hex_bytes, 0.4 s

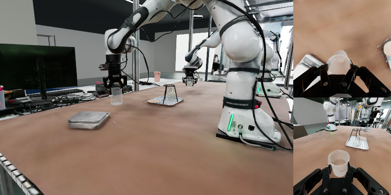R 381 219 1561, -19 47 -86, -98 -2 20, 53. L -179 197 1039, 3 100 3, 84 -4 55, 69. Camera 310, 0 21 98, 100 0 0

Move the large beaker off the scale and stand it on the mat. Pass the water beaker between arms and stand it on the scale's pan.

8077FC8007FA8017F8D857F57FC8DB7FD7F281CAB5
